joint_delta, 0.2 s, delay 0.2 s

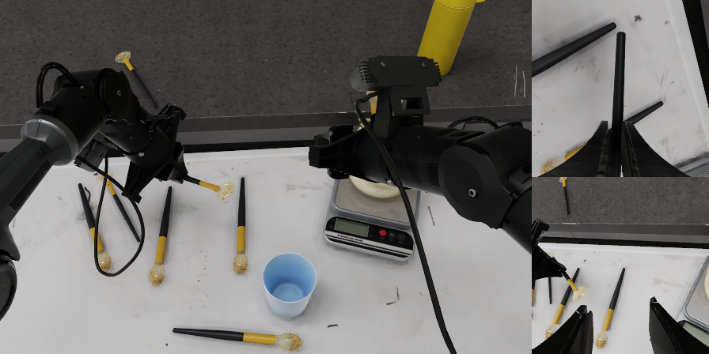R joints 25 82 -69 7 31 13, 371 -104 276, 68 39 -63, 27 -92 -28, 38. L joints -17 122 -105 -17 61 -76, 462 113 109, 19 -28 -94, 84 -44 31, 6. Camera 8 -8 717, 59 -2 -81, -4 -100 0

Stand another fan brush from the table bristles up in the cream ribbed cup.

R594496476345504762501 L516472492439486416494
